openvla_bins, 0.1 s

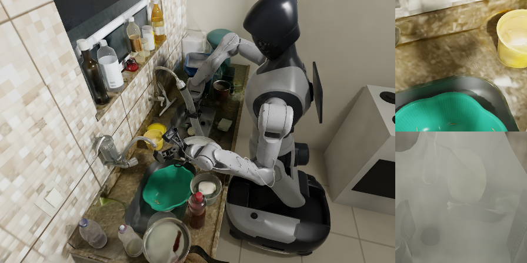R -36 -70 1495, -11 88 47, -97 -19 13, 79. L -159 67 1045, -84 -14 52, 49 -60 63, 121. Camera 1129, 1 -71 -71

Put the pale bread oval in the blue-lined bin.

128 131 129 130 126 123 166 128 128 128 128 128 128 255
